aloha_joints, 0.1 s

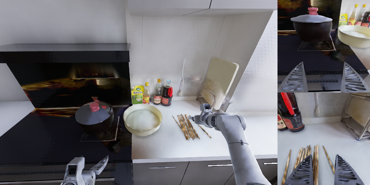R joints -38 -12 12 -98 3 -62 10, 695 -400 44, 76 -8 -64, -10 -99 0, 75. L joints 110 0 -4 -149 -2 28 -3, 378 250 66, 87 0 -50, 0 -100 0, 119. Base. Camera 48 26 641, 87 0 -50, -1 -100 0
[1.927, -0.005, -0.072, -2.592, -0.034, 0.487, -0.044, 0.99, -0.665, -0.216, 0.213, -1.710, 0.060, -1.074, 0.170, 0.62, 0.000, 0.000, 0.000]

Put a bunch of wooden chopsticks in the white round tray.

[1.927, -0.005, -0.072, -2.592, -0.035, 0.488, -0.044, 0.99, -0.666, -0.216, 0.213, -1.710, 0.060, -1.074, 0.170, 0.62, 0.002, 0.001, 0.000]
